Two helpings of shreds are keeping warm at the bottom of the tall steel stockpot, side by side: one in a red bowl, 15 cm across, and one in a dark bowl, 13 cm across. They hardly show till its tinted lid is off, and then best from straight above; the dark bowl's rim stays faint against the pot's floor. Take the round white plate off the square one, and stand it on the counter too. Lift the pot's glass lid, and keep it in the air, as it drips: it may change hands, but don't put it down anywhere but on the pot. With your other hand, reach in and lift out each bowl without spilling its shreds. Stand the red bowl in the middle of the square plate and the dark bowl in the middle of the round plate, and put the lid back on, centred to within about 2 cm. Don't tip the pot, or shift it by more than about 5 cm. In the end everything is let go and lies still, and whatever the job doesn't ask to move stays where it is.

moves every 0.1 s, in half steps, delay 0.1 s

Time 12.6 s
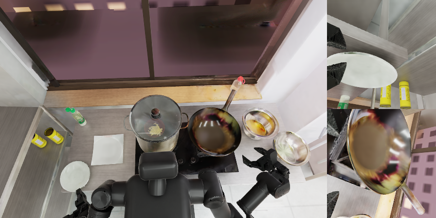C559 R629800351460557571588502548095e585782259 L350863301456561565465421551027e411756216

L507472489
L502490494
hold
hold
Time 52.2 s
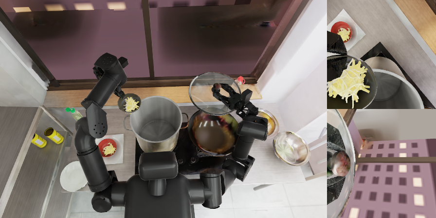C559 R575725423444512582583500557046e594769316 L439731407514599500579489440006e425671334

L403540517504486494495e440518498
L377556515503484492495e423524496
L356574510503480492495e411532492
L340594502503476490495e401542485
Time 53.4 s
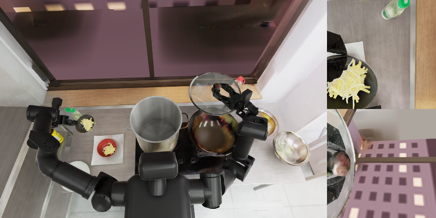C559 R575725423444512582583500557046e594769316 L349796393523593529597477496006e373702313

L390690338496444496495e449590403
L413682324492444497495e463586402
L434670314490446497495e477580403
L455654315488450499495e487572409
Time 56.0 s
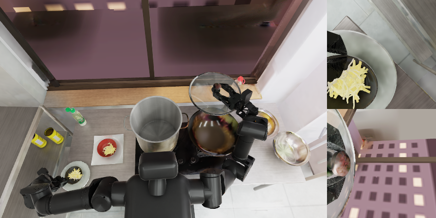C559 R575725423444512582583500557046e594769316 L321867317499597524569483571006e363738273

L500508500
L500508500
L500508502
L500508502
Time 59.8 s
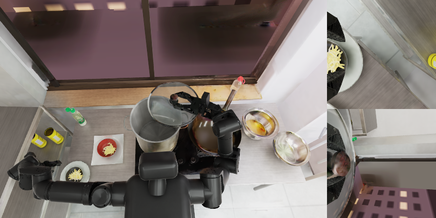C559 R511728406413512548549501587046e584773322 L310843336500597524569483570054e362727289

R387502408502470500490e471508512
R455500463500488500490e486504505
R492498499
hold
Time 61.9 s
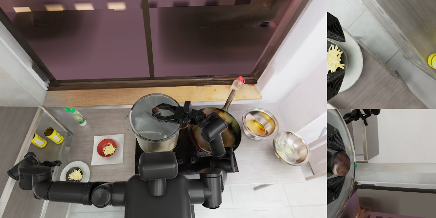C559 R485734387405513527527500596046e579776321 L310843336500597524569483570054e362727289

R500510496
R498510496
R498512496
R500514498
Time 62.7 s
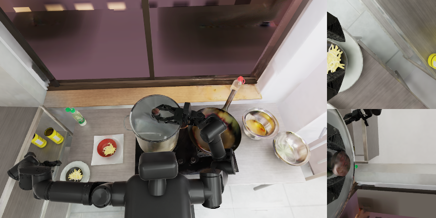C559 R484736387404512527527500596046e580777318 L310843336500597524569483570054e362727289

R502506500
R502506500
R502504500
R500504498
hold
R500504500500500500524
R500504500500500500524
R500504500500500500522
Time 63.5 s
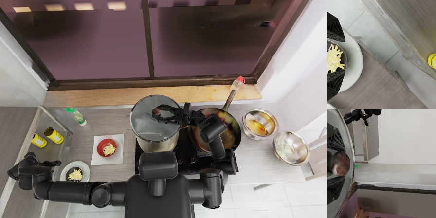C559 R485737387404512527527500596053e580777318 L310843336500597524569483570054e362727289

R500502500500500500510
hold
hold
hold
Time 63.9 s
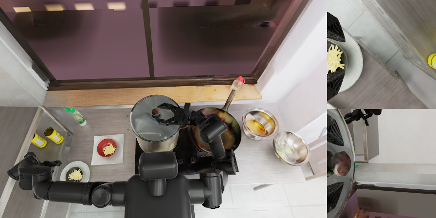C559 R485737387404512527527499596069e581777318 L310843336500597524569483570054e362727289

hold
R514488495
R527476492
R549454488
R561442486
R569434487
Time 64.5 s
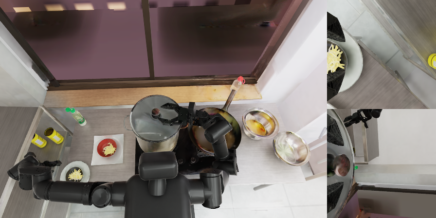C559 R491732384404512526526501597069e583775319 L310843336500597524569483570054e362727289

R571432485
R561442488
R550452492e546462503
R526474496e536474497
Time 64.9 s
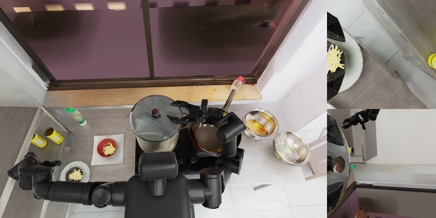C559 R503722381404512526527500596069e587770322 L310843336500597524569483570054e362727289

R515492507
R502498502
hold
hold
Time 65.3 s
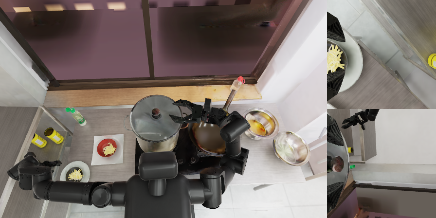C559 R506718381404512527527499596069e592767321 L310843336500597524569483570054e362727289

hold
hold
hold
hold
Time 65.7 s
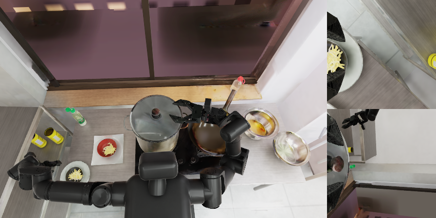C559 R506718381404512527527499596069e592767321 L310843336500597524569483570054e362727289

hold
hold
hold
hold
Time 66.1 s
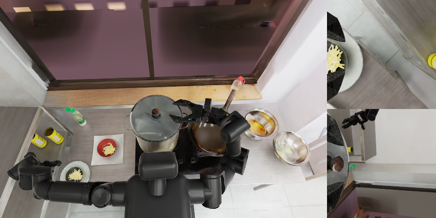C559 R506718381404512527527499596069e592767321 L310843336500597524569483570054e362727289

hold
hold
hold
hold
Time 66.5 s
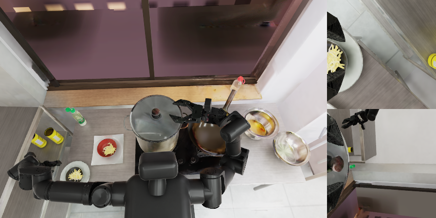C559 R506718381404512527527499596069e592767321 L310843336500597524569483570054e362727289

done
